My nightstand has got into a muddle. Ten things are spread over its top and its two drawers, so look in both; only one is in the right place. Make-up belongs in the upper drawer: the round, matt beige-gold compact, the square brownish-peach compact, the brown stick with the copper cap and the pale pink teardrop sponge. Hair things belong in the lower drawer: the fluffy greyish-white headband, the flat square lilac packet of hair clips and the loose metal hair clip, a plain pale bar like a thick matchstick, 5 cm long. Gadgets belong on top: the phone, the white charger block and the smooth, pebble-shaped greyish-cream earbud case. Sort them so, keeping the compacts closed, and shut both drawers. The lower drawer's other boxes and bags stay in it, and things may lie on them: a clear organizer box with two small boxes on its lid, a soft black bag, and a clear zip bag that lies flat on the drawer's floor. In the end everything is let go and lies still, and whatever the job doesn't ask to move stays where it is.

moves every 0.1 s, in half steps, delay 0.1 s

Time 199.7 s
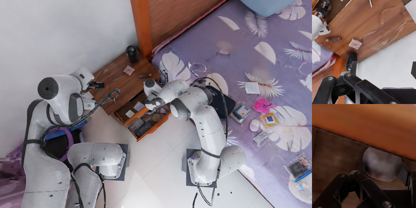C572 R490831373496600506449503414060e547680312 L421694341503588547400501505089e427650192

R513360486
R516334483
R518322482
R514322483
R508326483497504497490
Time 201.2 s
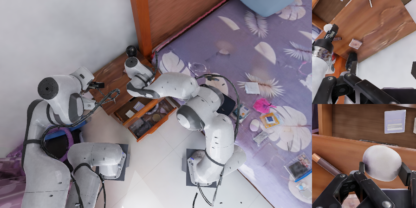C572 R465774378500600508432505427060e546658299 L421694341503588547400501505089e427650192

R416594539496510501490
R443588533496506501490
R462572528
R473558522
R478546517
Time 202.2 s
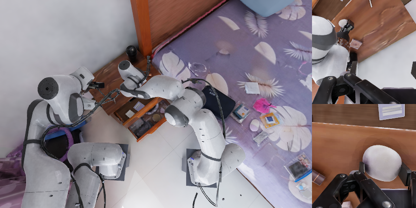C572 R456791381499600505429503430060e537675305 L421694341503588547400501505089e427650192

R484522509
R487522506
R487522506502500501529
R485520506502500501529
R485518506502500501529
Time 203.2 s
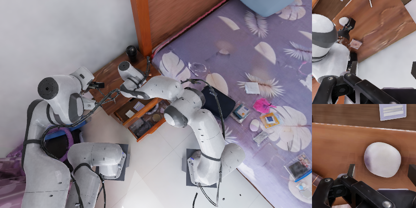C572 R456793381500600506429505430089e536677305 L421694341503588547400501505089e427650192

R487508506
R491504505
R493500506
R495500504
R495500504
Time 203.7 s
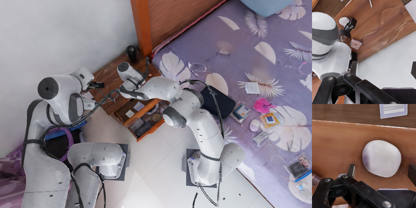C572 R455794382500600507429505430089e535678305 L421694341503588547400501505089e427650192

R494502502
R494502502
R494502502
R494502502
R496500501
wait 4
R505472494
R510446491
R523422479498502501500
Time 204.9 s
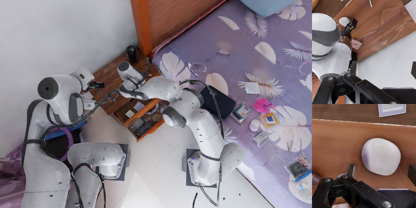C572 R454793382499600507428504431089e536676304 L421694341503588547400501505089e427650192

R539406463498504501500
R572430435498512499500
R602460409495520497500
R627492387496526499500
R646512371498530499500
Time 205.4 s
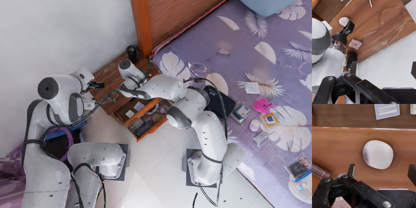C572 R460783377497600507423502436089e540665301 L421694341503588547400501505089e427650192

R655520362498532499500
R657518355498532499500
R655514354498532501500
R653510355498532501500
R646512359499532502500
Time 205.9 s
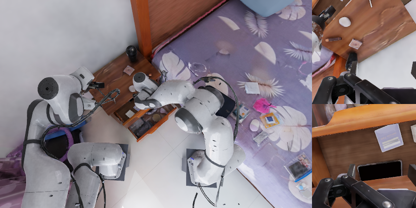C572 R483792358498600506412501452089e547651294 L421694341503588547400501505089e427650192

R637516364499530502500
R622528376501530502500
R607542389501530502500
R585562408500522500500
R566578420500512500500
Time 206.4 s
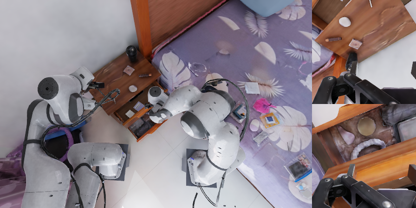C572 R505802340498600507404500471089e549647290 L421694341503588547400501505089e427650192

R541602442
R521626458
R505650474
R492664486
R482662497
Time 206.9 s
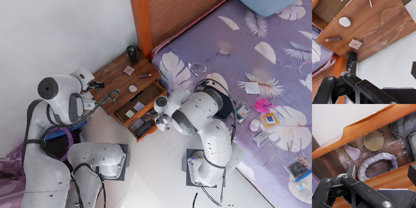C572 R510821335498600507404500473089e541657295 L421694341503588547400501505089e427650192

R478656502
R476640505
R476624505
R476604505
R478588502
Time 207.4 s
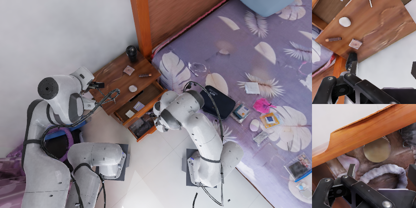C572 R508845337498600507404500472089e533679303 L421694341503588547400501505089e427650192

R479568498
R482554495
R485534492
R486520487
R487508485
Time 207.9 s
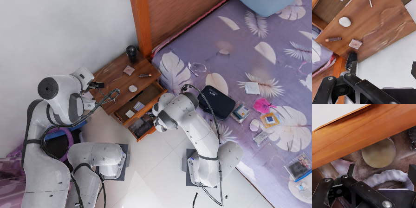C572 R507855339498600507404500471089e531689305 L421694341503588547400501505089e427650192

R489502484
R490500482
R492502479
R494502479
R494502479
R494502479
R494502479
R494502479
R494502481
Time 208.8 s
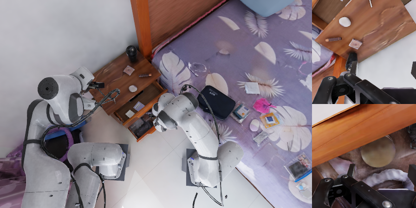C572 R506855339498600508404500472089e531690305 L421694341503588547400501505089e427650192

R497500482
R499498488
R500496492
R502496491
R502496493
R502496493
R502496493
R502496493
R502496493
R502496491
R500496494
R500496494
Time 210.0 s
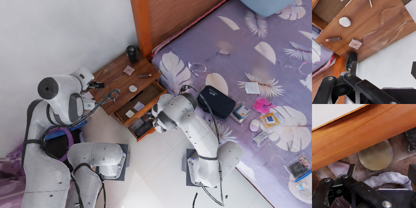C572 R506855337498600507404500472089e530691304 L421694341503588547400501505089e427650192

R501496496
R501496498
R501496498
R501522502
R502548508
R500548508
R499562511
R495564512
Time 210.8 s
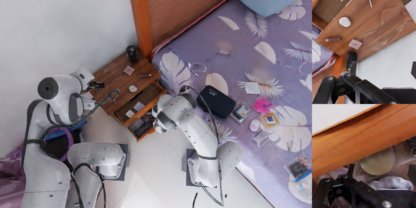C572 R507860337499600506404501472089e530694305 L421694341503588547400501505089e427650192

R493560512
R493556512
R491548513
R491542513
R491536513
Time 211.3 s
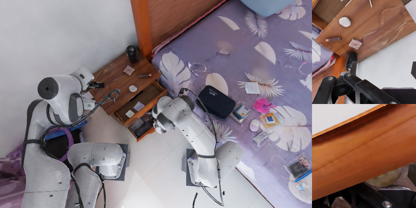C572 R507868337499600506404501472089e529702305 L421694341503588547400501505089e427650192

R491532511
R493530511
R493526511
R495520506
R499514502
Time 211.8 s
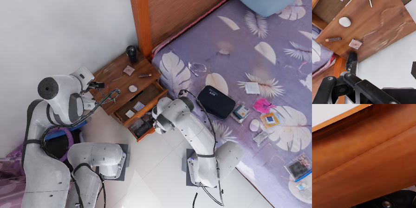C572 R507872337499600506404501472089e529706305 L421694341503588547400501505089e427650192

R499510502
R497508505
R497506505
R497506505
R497506505
R497506505
R497506505
R497504505
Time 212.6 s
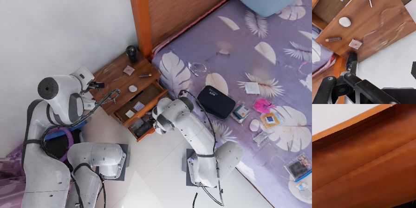C572 R507873337499600507404500472089e529707305 L421694341503588547400501505089e427650192

R497504505
R497502505
R497502503
hold
hold
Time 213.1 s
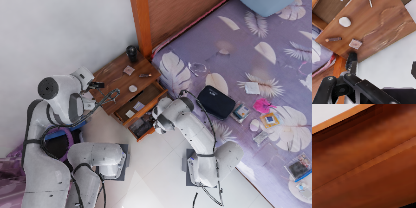C572 R507874337498600507404500473089e530708306 L421694341503588547400501505089e427650192

hold
R500500500500498500460
R500500500500498500460
R500500500499498498460
R500500500499498498460
R500500500499498498460
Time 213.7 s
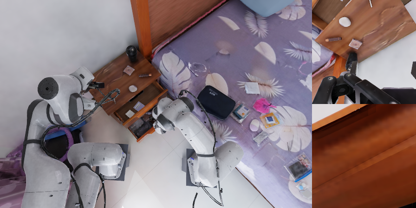C572 R507874337498600507404500473076e530708306 L421694341503588547400501505089e427650192

R500500500499498498460
R500480500499496498460
R500460500
R505426494
R511396488
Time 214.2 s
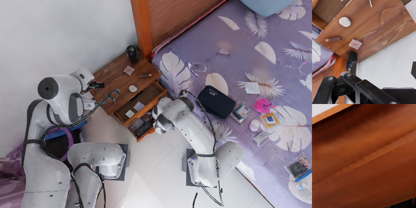C572 R506872338497600507404499472076e530705306 L421694341503588547400501505089e427650192

R516362483
R517338480
R520322477
R524316474
R528312469
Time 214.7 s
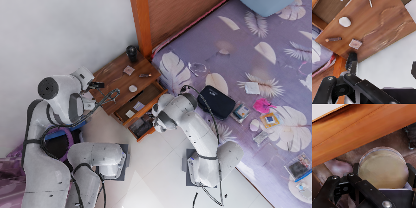C572 R504851339496600509404498472076e532687304 L421694341503588547400501505089e427650192

R533312465496500495490
R540308459494500493490
R544306452494498493490
R545304453494494495490
R541302456496492495490
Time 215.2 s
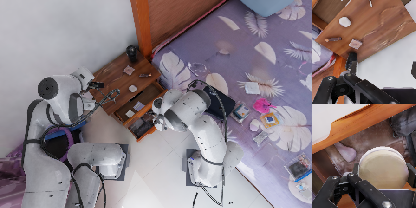C572 R506822337496600508404498472076e540660296 L421694341503588547400501505089e427650192

R534308473496488495490
R526316488496486495490
R513336521498486494490
R505356551499488496490
R491390582499488496490
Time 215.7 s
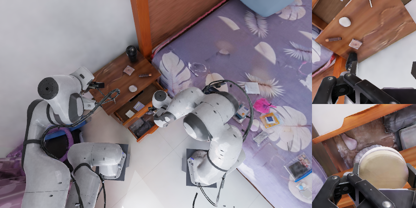C572 R506793340496600507406499465076e554641287 L421694341503588547400501505089e427650192

R475418607499488496490
R462454626499488496490
R453482637497488497490
R452524627497488497490
R453558616495490497490
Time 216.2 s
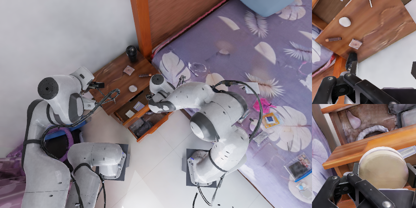C572 R500782361496600508409500458076e557641289 L421694341503588547400501505089e427650192

R460592591495494497490
R469612572497496497490
R478626552
R485628542
R486630537
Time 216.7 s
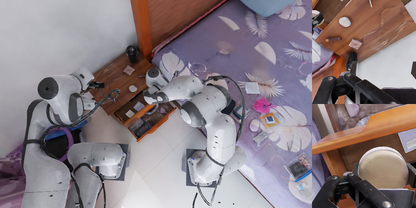C572 R494802372495600504410497457076e551659303 L421694341503588547400501505089e427650192

R485628534505498496490
R486620531505498496490
R490610528507498496490
R491594528507498496490
R495582526507498496490
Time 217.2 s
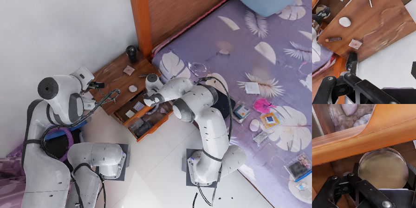C572 R493822374495600503410497457076e547673310 L421694341503588547400501505089e427650192

R497564524507498496490
R499552523507498496490
R500540521507498496490
R499532519507498496490
R501522516509498495490
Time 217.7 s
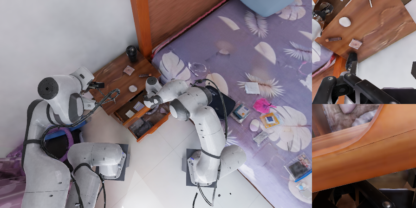C572 R492833375495600503410496457076e545683312 L421694341503588547400501505089e427650192

R501518516509496495490
R502512514507496496490
R501508512507498496490
R505506511507498496490
R508508506507498494490
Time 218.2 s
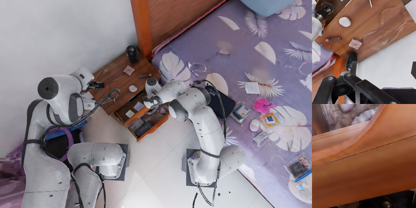C572 R492835375495600503410497456076e544685313 L421694341503588547400501505089e427650192

R508506506507498494514
R508506506507498494513
R508506506507498494513
R508506506505498496507
R507504508505498496500
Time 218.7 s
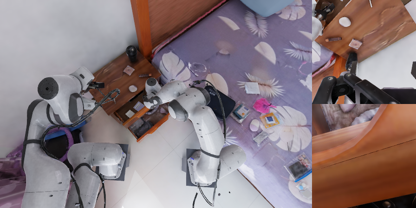C572 R492835375495600503410497456089e544686313 L421694341503588547400501505089e427650192

R507502508507498496500
R507502508507498496500
R507502508505498496500
R507502508505498496500
R507502508505498496500
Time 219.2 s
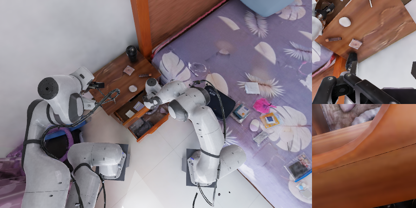C572 R492836375495600504410497456089e544686313 L421694341503588547400501505089e427650192

R507500508505498496500
R507500508505498496500
R507500508505498496500
R507500508505498496500
R507500508505498496500
R506500507505500496500
R504502505
R502502501
R499502498
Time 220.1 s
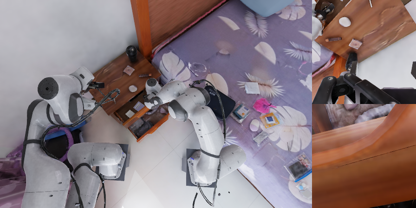C572 R493836376496600505411499455089e544686313 L421694341503588547400501505089e427650192

hold
hold
hold
hold
hold
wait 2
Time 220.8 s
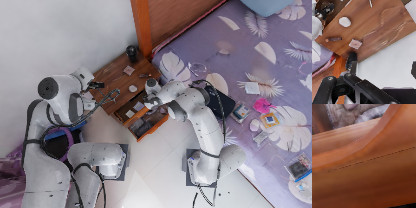C572 R493836376497600506410500455089e543686312 L421694341503588547400501505089e427650192

hold
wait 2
R505474494
R509448487
R511402486
R512360484
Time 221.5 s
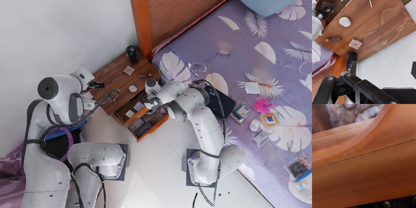C572 R492831377496600508410500456089e544680311 L421694341503588547400501505089e427650192

R515328479498496499500
R519314472497494497500
R528318460495486497500
R534328454497480497500
R553366440497474497492
